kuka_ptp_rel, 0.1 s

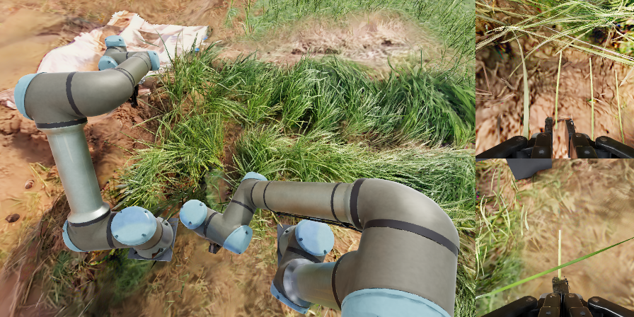R joints 155 -97 142 -123 -94 -9, 4 6 210, -5 -23 -97, -97 26 -1, 2. L joints 98 -48 75 -104 -86 -76, 639 520 205, -24 3 -97, -96 11 25, 15. Camera -152 -41 1142, 48 1 -88, 6 -100 1

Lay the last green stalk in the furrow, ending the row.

R: PTP_REL {A1 -0.64, A2 -1.36, A3 -0.29, A4 1.25, A5 0.14, A6 -0.18}
R: GRIP(0.0)
L: PTP_REL {A1 -0.02, A2 -0.81, A3 0.32, A4 0.50, A5 -0.14, A6 0.21}
L: GRIP(15.9)
